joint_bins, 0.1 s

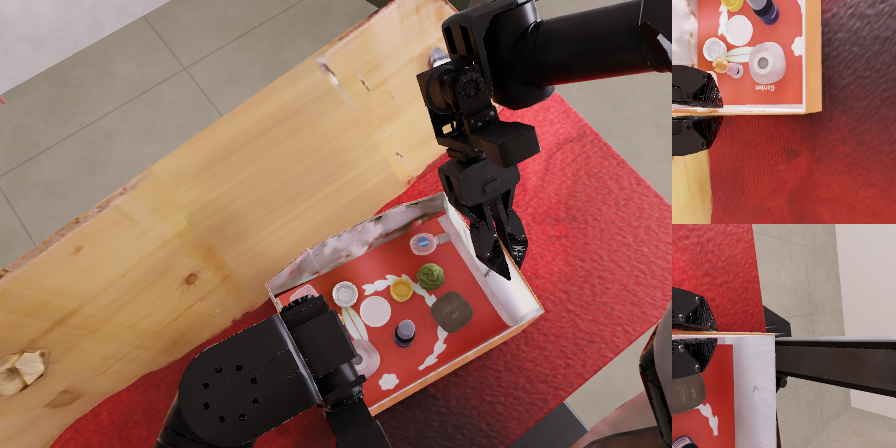R joints -74 -24 121 -51 -39 -64 92, 271 -151 118, -75 12 -65, 16 99 -1, 4. L joints -36 47 -57 -117 -53 -39 -85, 339 124 117, 20 -2 -98, 16 99 1, 4. Camera 167 202 970, 31 -23 -92, -59 -81 0

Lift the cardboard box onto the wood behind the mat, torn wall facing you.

128 128 128 128 128 128 128 0 128 128 128 128 128 128 128 0
